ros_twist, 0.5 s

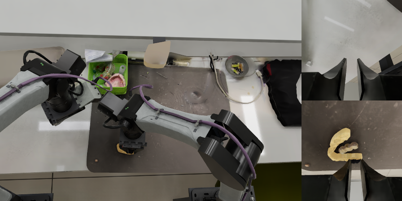R 164 -27 27, -2 0 -100, -9 -100 0, 16. L 246 196 85, -1 0 -100, -88 -48 1, 19. Camera 0 0 853, 37 -11 -92, -4 -99 10

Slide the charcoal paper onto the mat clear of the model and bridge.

right_twist: {linear: {x: 0.036, y: -0.096, z: -0.012}, angular: {x: 0.01, y: 0.00, z: 0.00}}
right_gripper: {position: 0.010}
left_twist: {linear: {x: 0.000, y: 0.000, z: 0.000}, angular: {x: 0.00, y: 0.00, z: 0.00}}
left_gripper: {position: 0.018}
